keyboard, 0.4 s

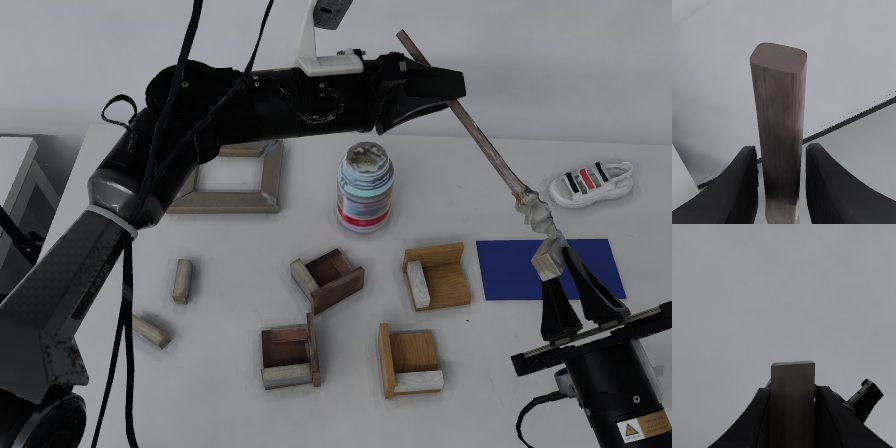R 202 464 267, -27 -21 94, -71 70 -4, 16. L 93 370 391, 97 11 23, 21 -86 -46, 19. Camera 762, 0 83 56, 100 0 0

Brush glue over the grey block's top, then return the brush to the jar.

R> x16 L> a12 r11 w19 q1 x19
